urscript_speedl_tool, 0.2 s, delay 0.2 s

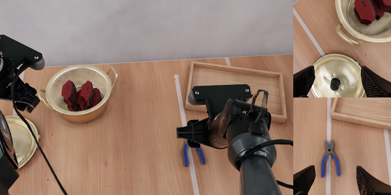R 137 610 367, -4 90 44, 100 3 4, 66. L -293 589 448, 1 98 21, 88 9 -46, 71. Camera 713, 0 79 61, 100 0 0

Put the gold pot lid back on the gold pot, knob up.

speedl(in_tool([0.000, 0.000, 0.000, 0.00, 0.00, 0.00]), a=5) # right
rq_move(87) # right
speedl(in_tool([-0.080, -0.043, 0.056, 0.02, 0.03, -0.68]), a=5) # left
rq_move(121) # left
